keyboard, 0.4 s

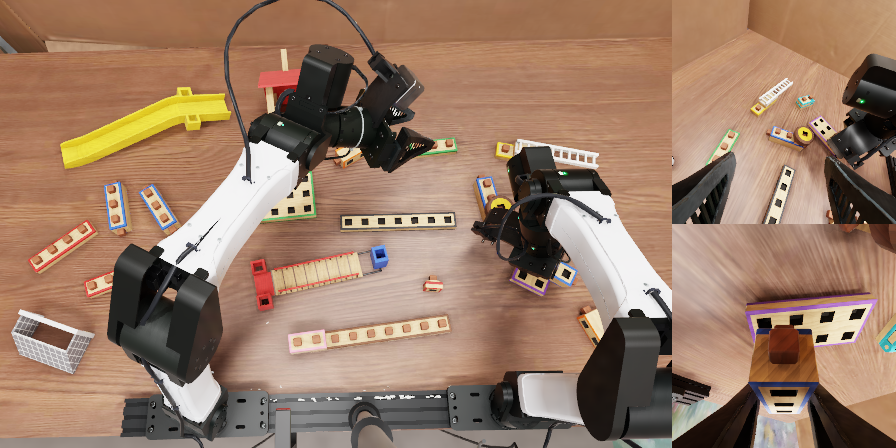R 343 772 211, 38 92 -8, 49 -12 86, 31. L 117 620 372, 88 42 20, 34 -27 -90, 65. Camera 872, -1 94 34, 100 1 0

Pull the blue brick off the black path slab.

R> f1 x31
